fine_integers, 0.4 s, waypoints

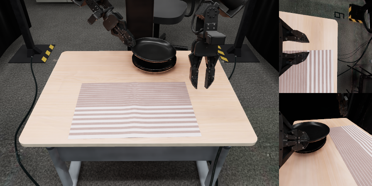R 138 -44 102, 34 65 -68, -16 -67 -72, 4. L 439 212 103, 35 0 -94, 2 -100 0, 34. Camera 1074 -10 607, -76 0 -65, 1 100 0
13800,-4357,10156,-23153,3597,-3245,391,43876,21189,10277,-30909,-296,-5533,3430

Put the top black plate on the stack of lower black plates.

12705,-3712,8191,-23146,3495,-3168,0,43876,21191,10278,-30922,-296,-5535,3381
